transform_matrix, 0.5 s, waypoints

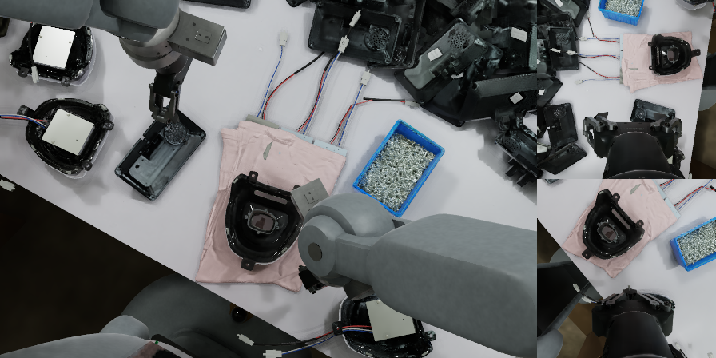R 264 -111 96, -5 -8 -99, 81 -58 0, 1. L 406 207 162, 6 -5 -100, -99 -13 -5, 101. Camera 192 -46 950, 19 10 -98, 48 -88 0
right matrix: 0.579 0.813 -0.055 0.264 0.809 -0.582 -0.085 -0.111 -0.101 0.005 -0.995 0.096; gripper: 0.001
left matrix: 0.128 -0.990 0.055 0.406 -0.990 -0.131 -0.054 0.207 0.060 -0.048 -0.997 0.162; gripper: 0.101

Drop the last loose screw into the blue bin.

right matrix: 0.575 0.806 0.141 0.431 0.804 -0.589 0.086 -0.134 0.152 0.063 -0.986 0.096; gripper: 0.000
left matrix: 0.128 -0.990 0.055 0.406 -0.990 -0.131 -0.053 0.207 0.059 -0.048 -0.997 0.162; gripper: 0.102
